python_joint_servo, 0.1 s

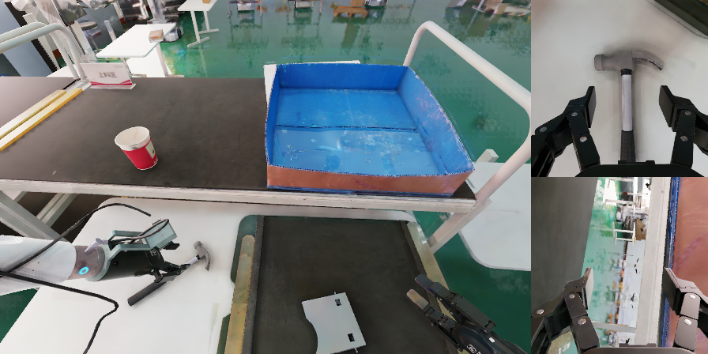R joints 12 -43 -6 35 -15 -79 -138, 409 -328 167, 85 51 -15, 9 12 99, 69. L joints -85 39 75 -75 94 50 -49, 529 233 85, 42 -33 -85, -79 -59 -17, 64. Camera 242 -20 696, 69 2 -72, -1 -100 -3
right.servo_j([0.210, -0.745, -0.109, 0.616, -0.263, -1.373, -2.413])
right.gripper.move(0.069)
left.servo_j([-1.487, 0.682, 1.303, -1.302, 1.642, 0.869, -0.862])
left.gripper.move(0.064)

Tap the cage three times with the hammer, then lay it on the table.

right.gripper.move(0.070)
left.servo_j([-1.467, 0.690, 1.265, -1.304, 1.689, 0.883, -0.883])
left.gripper.move(0.065)
